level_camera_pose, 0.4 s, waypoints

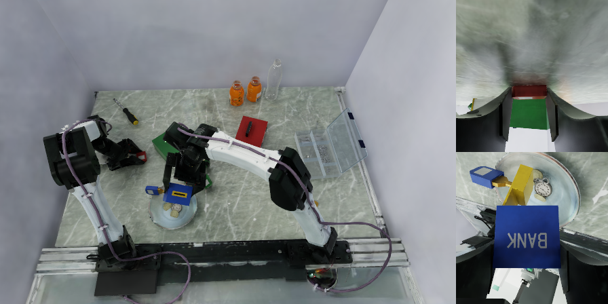R -152 811 351, -39 91 -11, 92 39 -3, 74. L -347 940 545, 35 93 9, -29 2 96, 44. Camera 952, 0 85 52, 100 0 0
R462703338461591489592539497074 L413735386535593509471502596044

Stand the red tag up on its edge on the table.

R478696344447583482566554553033 L411721387513598512487490599000
